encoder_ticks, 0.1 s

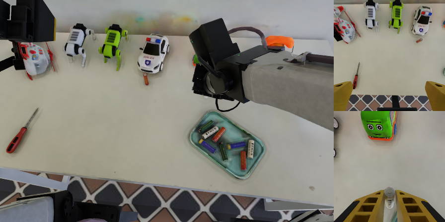R joints 31 95 57 -24 14 36, 352 -69 85, 52 3 -86, -13 -99 -11, 12. L joints 13 78 97 -83 7 10, 276 274 313, 45 -1 -89, 1 -100 2, 94. Camera 36 -1 545, 44 7 -89, 9 -100 -4
2396,3131,2701,1773,2212,2458,12,2194,2930,3148,1099,2124,2167,94

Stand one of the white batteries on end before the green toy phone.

2406,3121,2554,2114,2298,2274,0,2194,2930,3148,1099,2124,2167,94
